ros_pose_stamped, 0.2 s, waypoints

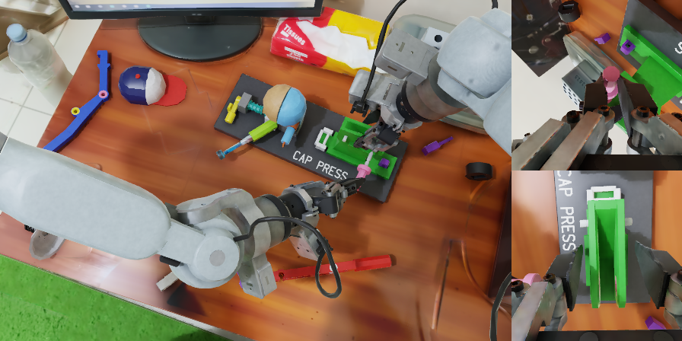R 583 -65 104, 2 26 -96, 99 -11 -1, 42. L 498 -79 111, 66 -58 -47, 9 68 -73, 11. Camera 240 4 842, 29 10 -95, 32 -95 0
right_pose: {position: {x: 0.5829, y: -0.0650, z: 0.1037}, orientation: {x: -0.740, y: -0.659, z: -0.097, w: 0.091}}
right_gripper: {position: 0.0422}
left_pose: {position: {x: 0.4984, y: -0.0791, z: 0.1112}, orientation: {x: -0.103, y: 0.850, z: -0.385, w: 0.344}}
left_gripper: {position: 0.0112}

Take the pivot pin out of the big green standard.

right_pose: {position: {x: 0.5822, y: -0.0694, z: 0.1205}, orientation: {x: -0.740, y: -0.659, z: -0.097, w: 0.091}}
right_gripper: {position: 0.0435}
left_pose: {position: {x: 0.4985, y: -0.0790, z: 0.1111}, orientation: {x: -0.103, y: 0.850, z: -0.385, w: 0.344}}
left_gripper: {position: 0.0000}
